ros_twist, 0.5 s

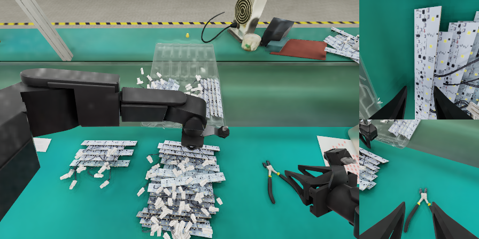R 306 -262 125, 67 24 -71, 34 -94 0, 38. L 425 -9 20, -11 0 -99, -99 11 11, 38. Base. Camera 217 26 544, 50 1 -87, 1 -100 -1

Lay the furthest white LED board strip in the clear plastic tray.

right_twist: {linear: {x: 0.000, y: 0.000, z: 0.000}, angular: {x: 0.00, y: 0.00, z: 0.00}}
right_gripper: {position: 0.038}
left_twist: {linear: {x: 0.021, y: -0.005, z: -0.011}, angular: {x: 0.00, y: -0.01, z: -0.03}}
left_gripper: {position: 0.038}
cmd_vel: {linear: {x: 0.000, y: 0.000}, angular: {z: 0.002}}
